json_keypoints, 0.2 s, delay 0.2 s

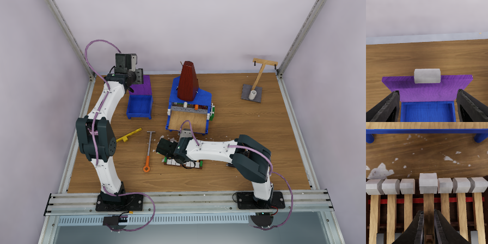R 230 17 61, 53 -9 -84, -15 -99 1, 9. L 549 254 216, 75 -2 -66, -3 -100 0, 55. Camera -146 26 968, 50 0 -87, -1 -100 -1
{"right": {"points": [166.9, 27.7, 161.8, 232.6, 31.6, 60.3, 228.3, 2.6, 60.7]}, "left": {"points": [459.5, 257.2, 295.4, 548.0, 216.8, 215.7, 550.5, 291.8, 215.8]}}

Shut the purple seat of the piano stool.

{"right": {"points": [166.8, 26.2, 145.0, 231.2, 27.4, 43.2, 228.4, 7.6, 43.2]}, "left": {"points": [458.3, 257.9, 296.7, 546.6, 216.6, 217.1, 549.4, 292.1, 216.9]}}
